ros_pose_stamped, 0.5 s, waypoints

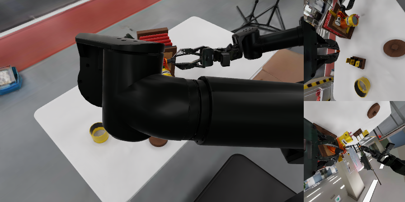R 535 -62 163, 64 77 -8, 41 -25 88, 28. L 581 198 165, 47 -30 -83, 24 95 -21, 10. Camera 73 535 789, 45 -44 -77, -70 -71 0
right_pose: {position: {x: 0.5354, y: -0.0620, z: 0.1626}, orientation: {x: 0.411, y: 0.609, z: 0.675, w: 0.070}}
right_gripper: {position: 0.0277}
left_pose: {position: {x: 0.5810, y: 0.1979, z: 0.1646}, orientation: {x: 0.091, y: 0.953, z: -0.134, w: 0.257}}
left_gripper: {position: 0.0103}

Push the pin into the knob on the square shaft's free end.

right_pose: {position: {x: 0.5356, y: -0.0622, z: 0.1625}, orientation: {x: 0.411, y: 0.609, z: 0.675, w: 0.070}}
right_gripper: {position: 0.0000}
left_pose: {position: {x: 0.5322, y: 0.0667, z: 0.2268}, orientation: {x: 0.102, y: 0.962, z: -0.224, w: 0.115}}
left_gripper: {position: 0.0000}
